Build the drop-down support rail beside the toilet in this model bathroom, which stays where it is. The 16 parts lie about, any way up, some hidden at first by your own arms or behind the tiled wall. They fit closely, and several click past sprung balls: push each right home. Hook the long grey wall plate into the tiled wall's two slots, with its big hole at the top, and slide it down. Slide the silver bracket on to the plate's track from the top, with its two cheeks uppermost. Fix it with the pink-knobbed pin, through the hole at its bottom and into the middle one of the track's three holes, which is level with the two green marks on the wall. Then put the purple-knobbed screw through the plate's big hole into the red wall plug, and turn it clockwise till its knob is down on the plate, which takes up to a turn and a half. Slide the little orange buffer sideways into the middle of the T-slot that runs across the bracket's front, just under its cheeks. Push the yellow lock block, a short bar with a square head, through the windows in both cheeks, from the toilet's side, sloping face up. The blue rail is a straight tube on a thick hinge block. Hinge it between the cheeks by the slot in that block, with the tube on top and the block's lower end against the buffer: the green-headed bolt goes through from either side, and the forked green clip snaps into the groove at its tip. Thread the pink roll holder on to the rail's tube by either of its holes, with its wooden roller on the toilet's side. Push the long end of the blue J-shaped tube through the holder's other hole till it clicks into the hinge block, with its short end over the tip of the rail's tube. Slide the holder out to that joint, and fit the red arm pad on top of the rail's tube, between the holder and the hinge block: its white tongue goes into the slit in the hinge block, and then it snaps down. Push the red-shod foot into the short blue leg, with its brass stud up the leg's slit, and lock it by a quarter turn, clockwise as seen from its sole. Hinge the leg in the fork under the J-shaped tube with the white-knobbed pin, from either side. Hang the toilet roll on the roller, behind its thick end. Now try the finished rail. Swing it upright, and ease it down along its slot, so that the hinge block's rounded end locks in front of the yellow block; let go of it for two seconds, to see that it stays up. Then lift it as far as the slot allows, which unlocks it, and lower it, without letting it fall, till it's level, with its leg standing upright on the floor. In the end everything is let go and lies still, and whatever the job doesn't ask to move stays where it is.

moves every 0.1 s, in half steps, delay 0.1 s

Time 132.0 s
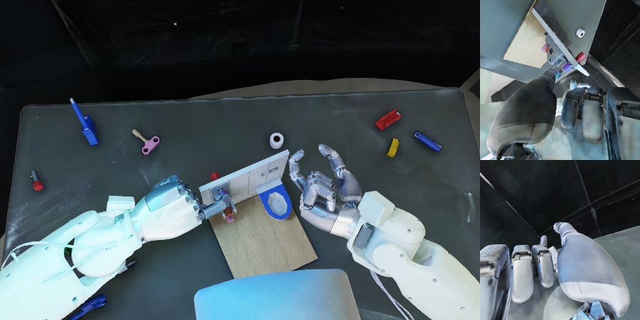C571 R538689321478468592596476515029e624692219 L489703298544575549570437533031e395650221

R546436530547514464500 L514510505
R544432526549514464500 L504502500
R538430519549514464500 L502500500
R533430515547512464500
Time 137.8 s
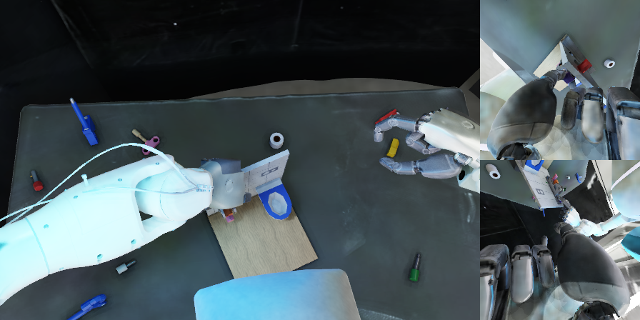C571 R564677315422562499518520404029e641653221 L494710302480596519591511540018e417628252

L504498502477500560490
L506498503480502550490
L506500503482502541490e610464530
L504500502492502521515e567474512
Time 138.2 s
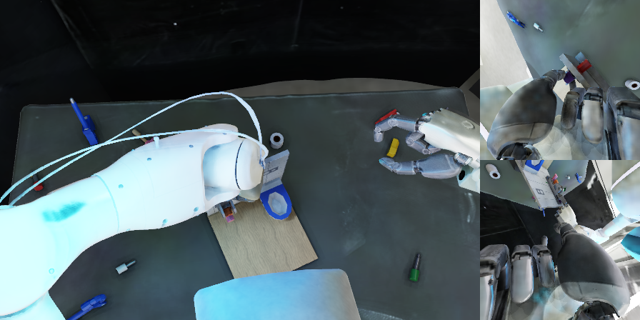C571 R564677315422562499518520404029e641653221 L494709302443582502577553535018e438620263

L504500502499502506515
L502500502500500500513
hold
hold
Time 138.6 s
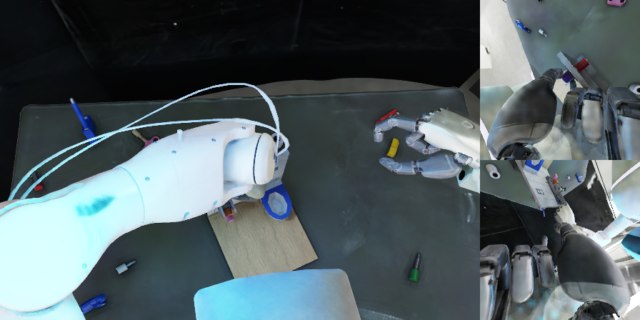C571 R564677315422562499518520404029e641653221 L495709303438579502575558533028e443617264

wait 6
L498502500515500469500
L496502500528500438500
L492498503535498417500
L494500501540498407500
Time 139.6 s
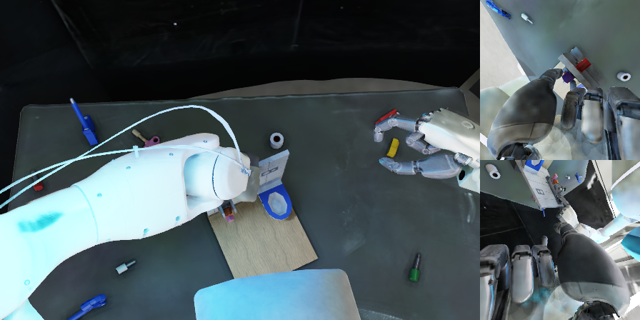C571 R564677315422562499518520404029e641653221 L495710303466593514588527538028e428621257

L494500499540498405500e372584398
L494500499541498403500e411588412
L494500499531498422500
L492502497521498442500
